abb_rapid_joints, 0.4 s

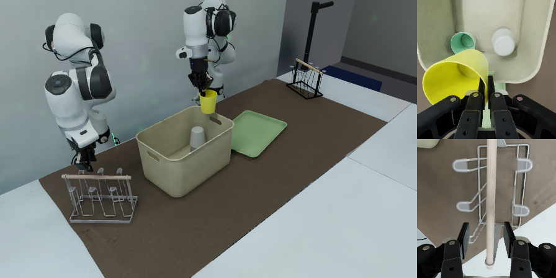R joints -6 5 -22 -101 5 95 -75, 490 -629 234, -15 14 -98, 72 -67 -21, 44. L joints -37 20 -22 -72 14 94 30, 457 -90 311, 11 2 -99, -99 -9 -11, 6. Camera 1403 -896 935, -61 55 -57, 67 75 0
T_ROB_R: MoveAbsJ [-6.1,5.0,-21.8,-100.9,4.8,94.9,-74.6], vmax, fine, tool0;
T_ROB_R: g_MoveTo 44.1;
T_ROB_L: MoveAbsJ [-37.0,20.5,-22.4,-71.5,13.9,94.2,30.0], vmax, fine, tool0;
T_ROB_L: g_MoveTo 6.5;

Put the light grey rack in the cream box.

T_ROB_R: g_MoveTo 44.4;
T_ROB_L: MoveAbsJ [-37.4,24.2,-22.4,-66.4,14.2,92.7,30.6], vmax, fine, tool0;
T_ROB_L: g_MoveTo 0.2;
